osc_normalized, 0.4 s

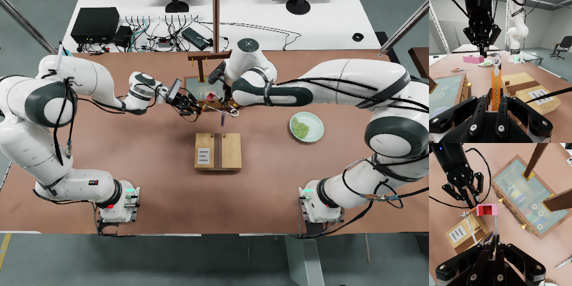R 415 -36 243, 6 17 -98, 81 -58 -5, 6. L 403 98 180, -30 -88 -36, -95 32 0, 23. Camera -110 8 1027, 37 1 -93, 0 -100 -1

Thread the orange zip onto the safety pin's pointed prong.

[0.000, 0.000, 0.000, 0.000, 0.000, 0.000, 0.99, -0.008, -0.029, -0.009, -0.011, 0.005, -0.003, 1.00]
